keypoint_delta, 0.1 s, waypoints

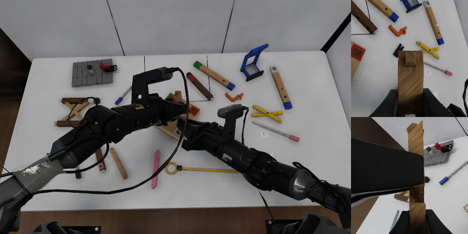R 8 614 270, -75 25 61, 61 63 48, 11. L -7 590 306, 61 63 48, 78 -59 -22, 18. Camera 861, -2 90 43, 100 2 0

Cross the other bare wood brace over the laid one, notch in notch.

R501501500506507506492493495 L501499500511492497485512503
